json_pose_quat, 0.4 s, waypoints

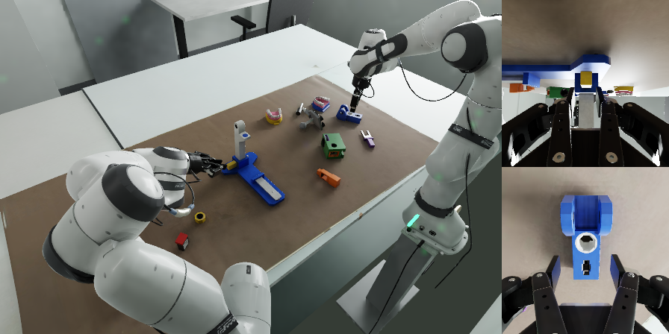R 507 -570 70, 0 0 -100, 45 -89 0, 58. L 552 122 66, -1 -86 -52, 100 -1 -1, 30. Camera -175 522 868, 57 -42 -70, -59 -81 0
{"right": {"position": [0.507, -0.570, 0.070], "rotation": [0.001, 0.973, 0.232, -0.002], "gripper": 0.058}, "left": {"position": [0.552, 0.122, 0.066], "rotation": [0.345, 0.617, 0.614, -0.351], "gripper": 0.030}}

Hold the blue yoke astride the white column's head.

{"right": {"position": [0.509, -0.570, 0.024]}, "left": {"rotation": [0.344, 0.617, 0.615, -0.351]}}
